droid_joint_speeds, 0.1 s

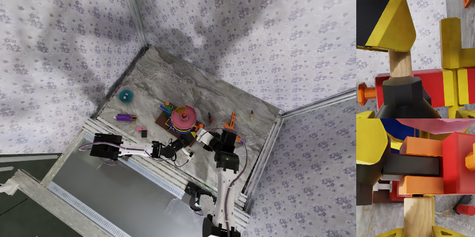R joints 17 83 73 -52 -24 -67, 311 -136 189, 29 51 -81, 95 -8 29, 16. L joints -68 101 46 47 -39 85, 282 -76 180, 89 -45 -11, -9 5 -99, 48. Camera 168 -44 942, 20 11 -97, 50 -87 0

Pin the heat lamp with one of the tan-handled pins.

[0.01, 0.00, 0.00, 0.01, 0.00, 0.01, 1.00, -0.01, -0.01, 0.01, -0.08, -0.01, -0.01, 0.50]
